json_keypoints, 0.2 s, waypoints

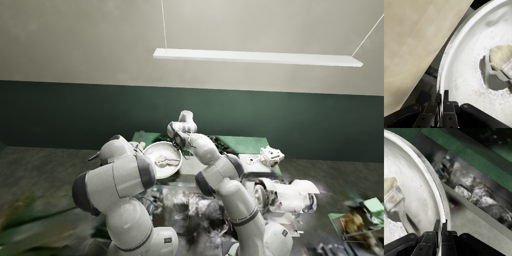R 638 175 110, -12 18 -98, 54 -81 -22, 6. L 464 425 113, 11 -18 -98, 54 -81 21, 6. Camera -65 63 1088, 69 1 -72, 4 -100 2
{"right": {"points": [652.7, 153.4, 227.0, 631.2, 185.6, 112.7, 645.1, 165.0, 107.1]}, "left": {"points": [450.5, 445.7, 230.8, 470.9, 414.2, 116.1, 456.9, 435.0, 110.8]}}

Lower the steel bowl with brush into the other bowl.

{"right": {"points": [652.0, 151.4, 226.1, 631.8, 180.7, 111.1, 642.7, 164.5, 106.8]}, "left": {"points": [450.5, 445.8, 230.8, 469.4, 416.3, 115.5, 458.4, 432.8, 111.3]}}
